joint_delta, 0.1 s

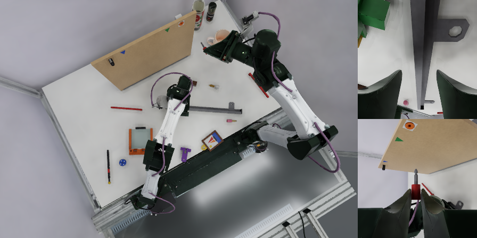R joints 0 76 70 -11 -26 56, 403 -208 326, 87 42 -25, 0 -50 -87, 13. L joints -47 136 117 -72 0 -104, 294 -62 30, -1 1 -100, 84 -54 -1, 55. Camera 166 55 958, 10 -6 -99, -49 -87 1

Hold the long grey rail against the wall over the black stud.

R500500500500500500487 L500489477520500500499
